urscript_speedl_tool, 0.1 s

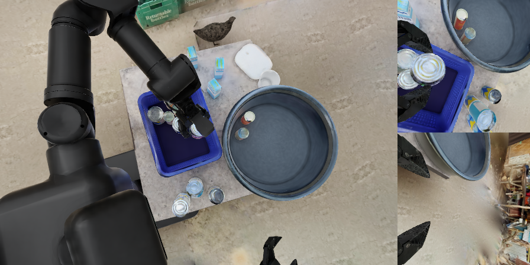R 363 908 -334, 68 59 42, 53 -1 -85, 95. L 3 902 125, 23 94 -25, -75 0 -66, 72. Camera 1113, 1 99 12, 100 -1 0

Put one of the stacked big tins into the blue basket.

speedl(in_tool([0.000, 0.000, 0.000, 0.00, 0.00, 0.00]), a=5) # right
rq_move(0) # right
speedl(in_tool([-0.025, -0.005, 0.008, 0.00, 0.00, 0.00]), a=5) # left
rq_move(173) # left
